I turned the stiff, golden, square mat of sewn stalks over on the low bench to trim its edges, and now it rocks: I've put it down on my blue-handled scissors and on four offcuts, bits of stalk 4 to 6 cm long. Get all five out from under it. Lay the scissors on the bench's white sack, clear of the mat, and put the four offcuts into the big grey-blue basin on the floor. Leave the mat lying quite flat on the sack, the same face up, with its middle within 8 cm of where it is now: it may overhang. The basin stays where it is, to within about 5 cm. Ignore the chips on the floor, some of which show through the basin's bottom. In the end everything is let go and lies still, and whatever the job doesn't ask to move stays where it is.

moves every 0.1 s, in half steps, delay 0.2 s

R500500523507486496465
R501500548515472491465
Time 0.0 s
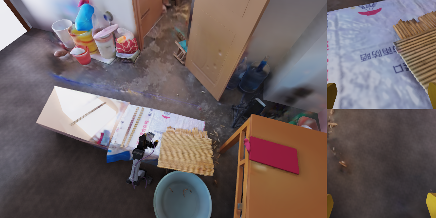C558 R667869271526586545586500450093 L480842386545553572584501446093

R500500568521460485482
R494494581526452482500
R489484586531448478500
R487478586532446476500
R483474583534446475500
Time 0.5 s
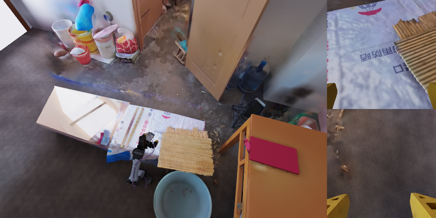C558 R668872280522581555594498465059 L480842386545553572584501446093

R479472581534446472500
R474470577536446471500
R472468573536446471500
R467462569537446468500
R465456566538446467500
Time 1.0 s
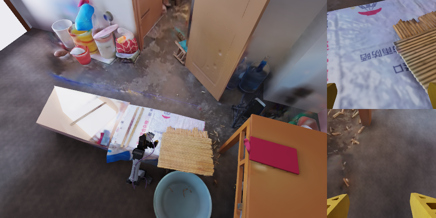C558 R666873293513570570599490492059 L480842386545553572584501446093

R462458561539446464500
R459458556539448464500
R454456552539448464500
R452452548541448463500
R449450543543450462500
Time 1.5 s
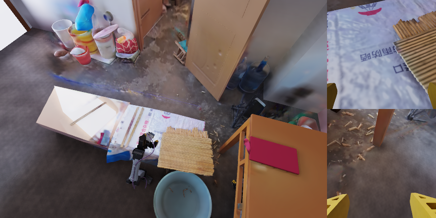C558 R662872303502556583595473516059 L480842386545553572584501446093

R448452537543450462500
R443452533541450461500
R443450530541452461500
R440452525543452459500
R437454520543454459500
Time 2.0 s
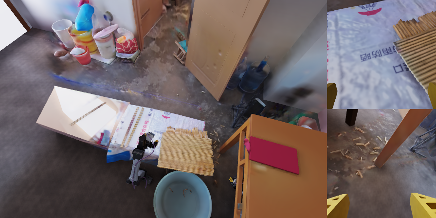C558 R656870310489542590582452532059 L480842386545553572584501446093

R437456515543454459500
R435456512543454459500
R434456507545456458500
R434460503545456458500
R431462498545456458500
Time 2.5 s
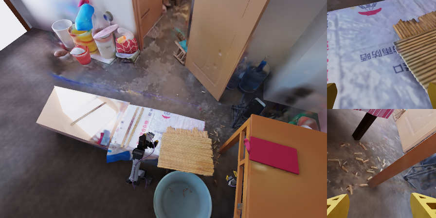C558 R648868314475528593562431538059 L480842386545553572584501446093

R431462495546456460500
R428464490546458460500
R427466488546458460500
R425468485546460460500
R426470482548460459500
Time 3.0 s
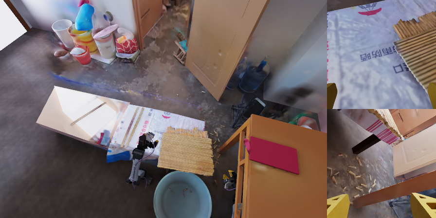C558 R638867315459516590537413533059 L480842386545553572584501446093

R425474478546462460500
R430476477544466464500
R441476477538472470500
R448478480532476476500
R455480483526480482500
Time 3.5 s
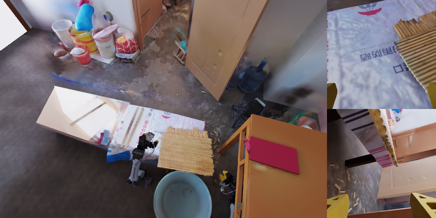C558 R627866314445507583514403518059 L480842386545553572584501446093

R457482484521484485500
R461486486518486487500
R464488487516488488500
R466488486515488491500
R467490488515488491500
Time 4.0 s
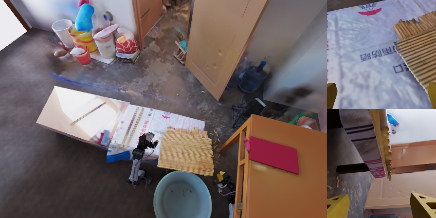C558 R622865313440504580505401509059 L480842386545553572584501446093

R471490487514490492500
R478488488510492494500
R483490487509492495500
R485490488507494496500
R485490488505494497500
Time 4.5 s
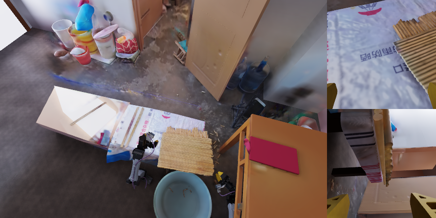C558 R619865313437502578502400504059 L480842386545553572584501446093

R485492488505494497500
R487494489503494498500
R490496492
R495498496
hold
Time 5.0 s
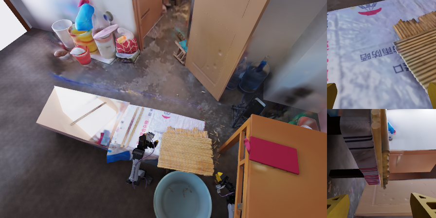C558 R618864312436501576500400502059 L480842386545553572584501446093

hold
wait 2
R474500507
R445500513
R432500518
R446502523500510500500
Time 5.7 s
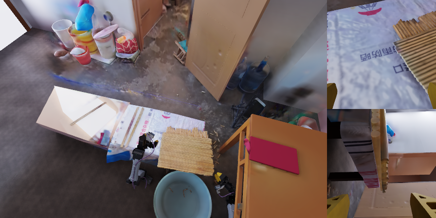C558 R612864311432501573500400502059 L480842386545553572584501446093

R472504527498516501500
R482504528498516501500
R488500526500516500500
R490500525498514501500
R494500525500514500500
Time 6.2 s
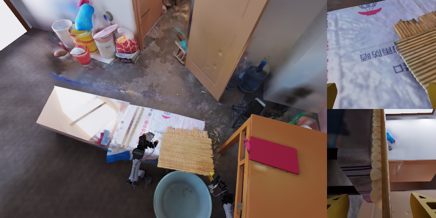C558 R600864313430501572500400502059 L480842386545553572584501446093

R499500524500512500500
R499500524500512500500
R499500524500512500500
R497500525498512501500
R498500527500510500500
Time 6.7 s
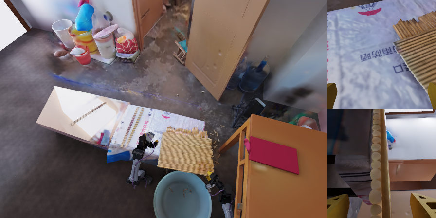C558 R596864314431501573500400502059 L480842386545553572584501446093

R504500526500510500500
R510500527498510501500
R513498525500510500460
R512498523500510500460
R511498522500510500460
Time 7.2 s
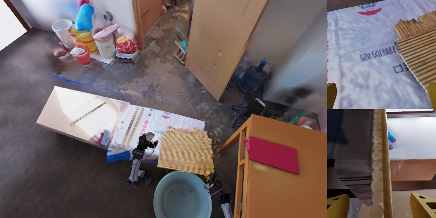C558 R594865314432502573500400502040 L480842386545553572584501446093

R511498522500508500480
R510500520498508501483
R509500518498508501483
R510500513498508501483
R511500510498506501490
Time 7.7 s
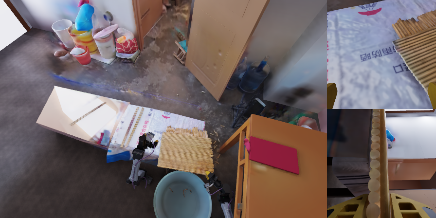C558 R594864316432501574499400501018 L480842386545553572584501446093

R510500508498506501490
R509500506498506501490
R508500505
R507500503
R506500501
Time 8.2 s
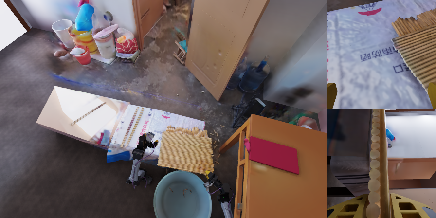C558 R594864316433501574499400501018 L480842386545553572584501446093

R506500501
R504502502
R503502501
hold
hold
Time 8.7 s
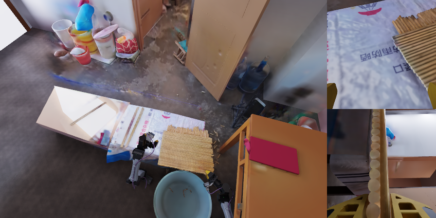C558 R595864317434501575499400501018 L480842386545553572584501446093

hold
R503484501507500507490
R506468501517500516490
R509440504526500524490
R513412502537500526490
R514372503545498527490
R514336503551496525490
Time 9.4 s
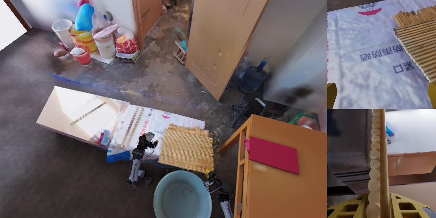C558 R596864320437497577508400503018 L480842386545553572584501446093

R504340491551494518490
R495350477553492510490
R495332484556492508490
R487336480558490502490
R486342473558488499490
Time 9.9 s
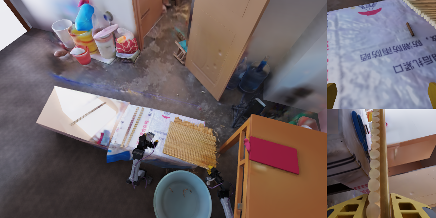C558 R601860327443492582521402505018 L480842386545553572584501446093

R483354457560490494490
R480362451559488492490
R479362450560488491490
R479360450562488490490
R479362450560488491490
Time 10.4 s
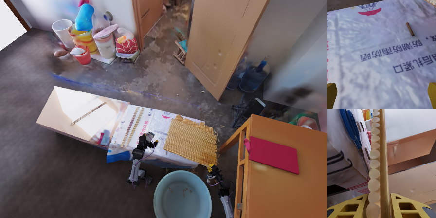C558 R602858330444491582525403506018 L480842386545553572584501446093

R488346477559490497490
R498338508551496504490
R511338540545502512490
R526368569530508519490
R535408589516512526490
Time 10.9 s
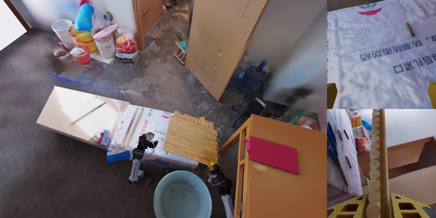C558 R601836332441477577525404491018 L480842386545553572584501446093

R543442598505516527490
R549462599497518530490
R552472588496520528490
R552476581496522528490
R551476572500522526490
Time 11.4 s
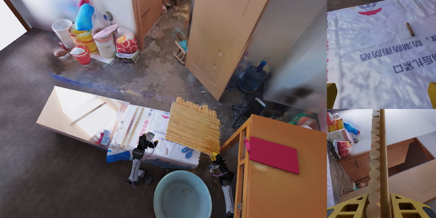C558 R603822348444469577536407488018 L480842386545553572584501446093

R548474562503520524490
R544474553505518520490
R537478534509516515490
R534478528510514513490
R529478524512514512490
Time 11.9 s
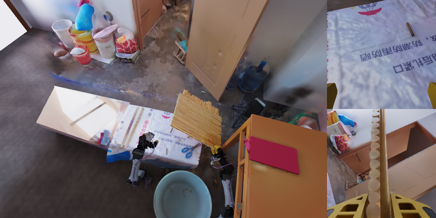C558 R608820359452469582545411493018 L480842386545553572584501446093

R529476524513514511490
R528476523515514512490
R528478523515514512490
R528478523516512511490
R528476523515512509490
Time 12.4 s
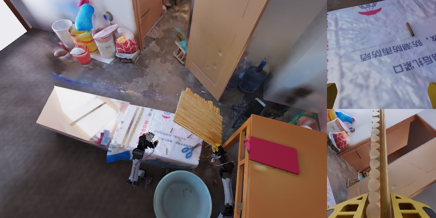C558 R610819362455469584548413494018 L480842386545553572584501446093

R527476517517512508490
R524478509516512507490
R522478505518512506490
R521478504519510505490
R520476502519510505490
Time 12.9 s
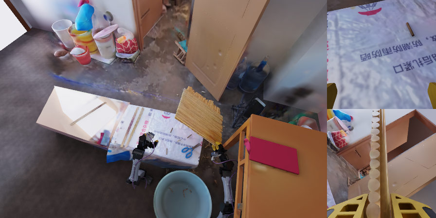C558 R611819365457470585550414495018 L480842386545553572584501446093

R520474502519510505490
R519472500521510504490
R516468495522508501490
R508462486523504500490
R499454479522500498490
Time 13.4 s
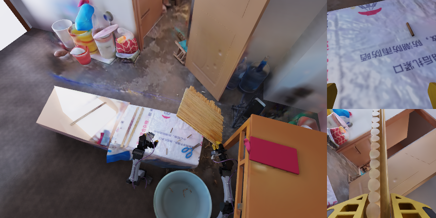C558 R613822368461471587552415494018 L480842386545553572584501446093

R493454476522498498490
R488460477520496497490
R489470481515496498490
R489480486510496496490
R492488491503496498490
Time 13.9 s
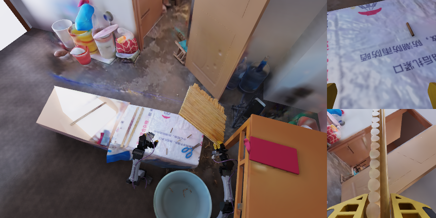C558 R615818367463463586552416486018 L480842386545553572584501446093

R493494493
R494496494
R494496494
R497496495
R498496497
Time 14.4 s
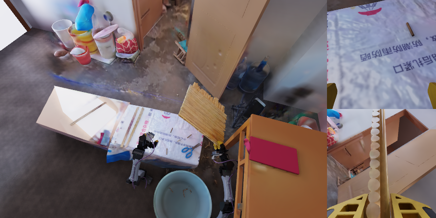C558 R614817366462462584552416486018 L480842386545553572584501446093

R501496497
R501496497
R501496497
R501496497
R501496497
R501496497
R501496497
R502496496
R502496496 L529504498497504499460
R501496497 L559506497493508500460
R500494496 L566508500493508500472
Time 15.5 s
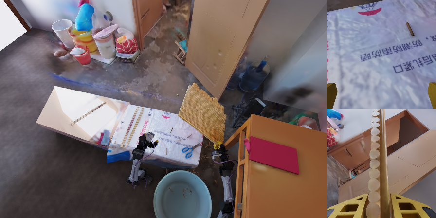C558 R614817366462463584552415486018 L482842386546553571583501445075

R501494497 L564506508493502500492
R502492496 L562498509497496499495
R501492494 L571490505499496498500
R500492496 L576488505501496497500
R500492496 L576486510502496496500
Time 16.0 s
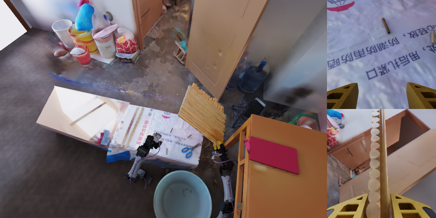C558 R614818366462463585552415487018 L499847383553560560576498435046

R500492496 L575486511502494496500
R501494497 L578484509504496495500
R501494497 L580484507506498494500
L580486505506498494500
L582486504506500494500
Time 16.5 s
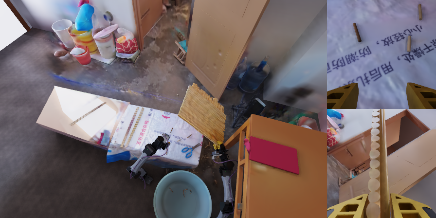C558 R614817366462463585552415486018 L517849381555563554572497430046

L584486500507500493500
L584488500507500493500
L585488497507500493500
L586488499506500491500
L588488498506500491500
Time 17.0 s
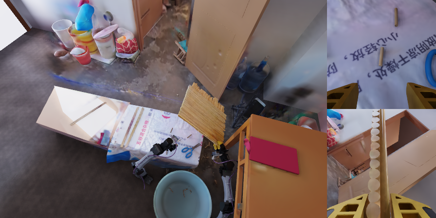C558 R614816366462463584552415486018 L534852377558564550566498425046

L588490498509500492500
L589492497509500492500
L589492497509500492500
L592492497510500489500
L589492497512500488500
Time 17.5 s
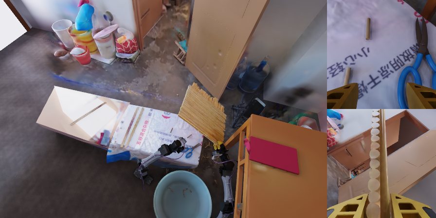C558 R614816366462463584552415486018 L552854373562563547561499421046

L582492496512498488500
L565488502509496488500
L553486503507496489500
L543490502506496491500
L539492499505496492500
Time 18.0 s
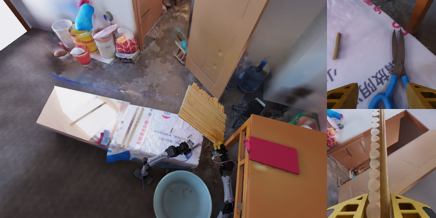C558 R614816366462463584552415486018 L566857370565561545557500418046

L537496499503498493500
L532496502504496495500
L530496503504496495500
L529494501504496495500
L526496500504498495500
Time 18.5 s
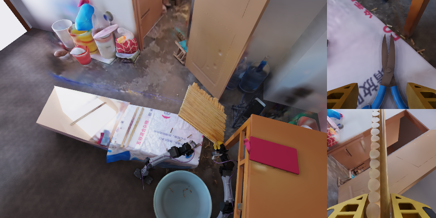C558 R614816366462463584552416486018 L571858368566560545556500417046

L524498501502496496500
L521498504502496496500
L518496506504496495500
L513496506502496496500
L511496507502494496500
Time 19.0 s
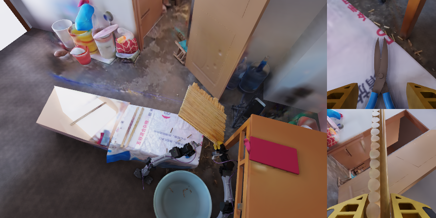C558 R614816366462463584552416486018 L574858367567560544555500416046

L510496505502494496500
L510496505502494496500
L509496506502496496500
L506494506
L503494505
L502494503
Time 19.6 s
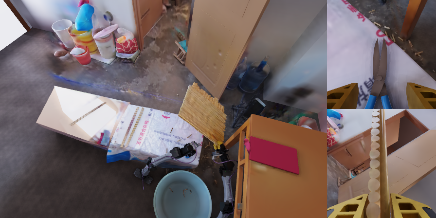C558 R614816366462463584552416486018 L575858368567559545556500417046

L501496502
hold
hold
hold
hold
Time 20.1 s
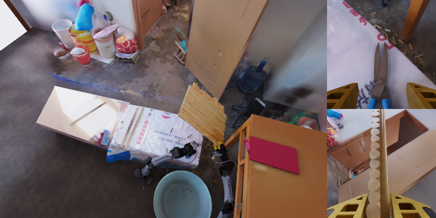C558 R614816366462463584552416486018 L575857368567558546557500418046

L512518509499504503500
L522530517498506504500
L529536520498508504500
L526536515496510505500
L516528511498510504500
L511518507497510502500
L509516504497510502500
L507516503498510504500
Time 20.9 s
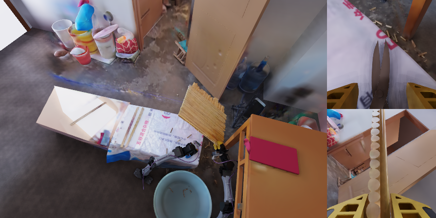C558 R614816366462463584552416486018 L579864371566561545556501417046

L506520501496508505500
L506522501496508505500
L503522501494508506500
L503524501494508506500
L501522502494508506500
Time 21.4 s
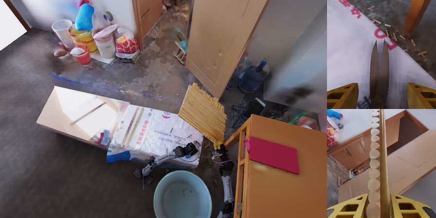C558 R614816366462463584552416486018 L580866371565562544555501417046

L498516501496508505500
L497512499496506505495
L497512499496506505495
L497512499496506505490
L497512499496506505490
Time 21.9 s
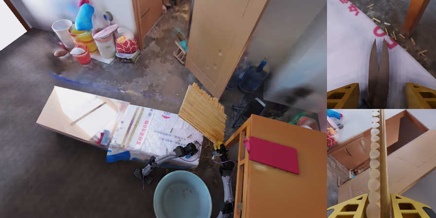C558 R614816366462463584552416486018 L581868372565563543555500417042

L496512498498506504490
L496512498499504506490
L496512498499504506490
L496510498499502506490
L494510499498500504490
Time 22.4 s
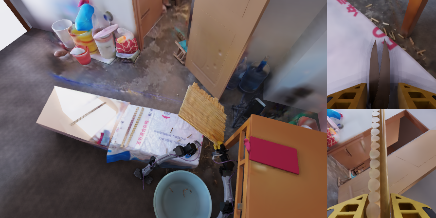C558 R614816366462463584552416486018 L581868372566563541553500415024

L494510499498500504490
L494510499498500504490
L494510499498498504495
L494510499498500504495
L494510499498500504495
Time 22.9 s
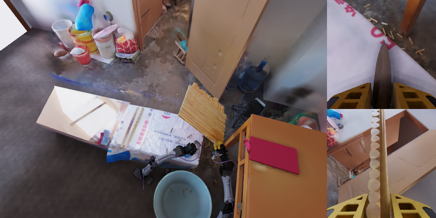C558 R614816366462463584552416486018 L581868372566563541552500415019

L494510499498500504505
L494510499
L494510499
L496510500
L496510500
L494510499
L496508500
L497508499
L496508500
L497508499
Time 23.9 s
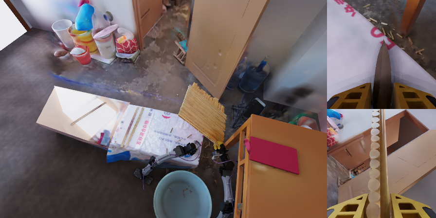C558 R614816366462463584552416486018 L581868372567563540552499415019

L497508499
L497508499
L497508499
L497508499
L497508499
L497508499
L489484497502498499500
L480460494503498493500
L461426494506498487500
L445392491509498480500
L424364509512498474500
L441366511513500471500
L437338524519500462500
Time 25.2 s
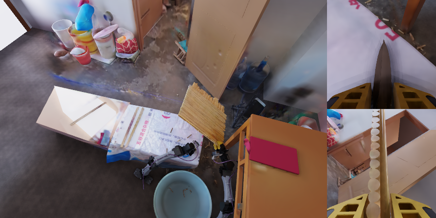C558 R614816366462463584552416486018 L575868371563567539553500415019

L465344512522502459500
L482354502522504459500
L477358512523506460500
L462362530525506464500
L446360550526504465500
